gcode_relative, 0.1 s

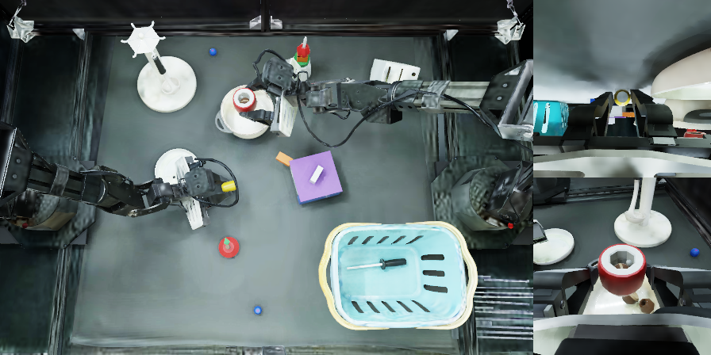R 201 38 101, 15 87 -47, 99 -17 0, 49. L 33 89 14, 23 -78 -58, 96 29 0, 21. Camera -120 0 850, 21 0 -98, 0 -100 0

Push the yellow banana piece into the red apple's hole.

T1 G91 G1 X1.0 Y-0.4 Z-0.8 A0.0 B0.0 C0.0 S7.1
T2 G91 G1 X-0.2 Y0.5 Z3.6 A0.0 B0.0 C0.0 S0.0
